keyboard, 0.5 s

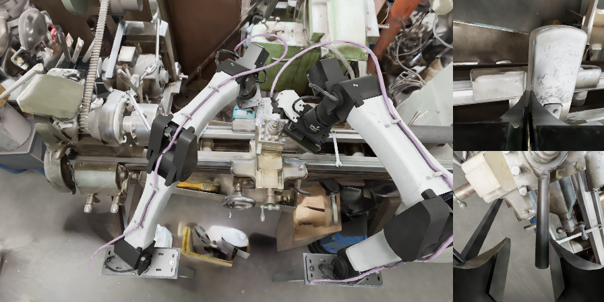R 210 638 344, -28 94 18, 48 -3 88, 45. L 88 724 522, 24 87 43, 96 -28 3, 0. Camera 817, 0 90 44, 100 0 0

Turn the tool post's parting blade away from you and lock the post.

R> x1 L> d2
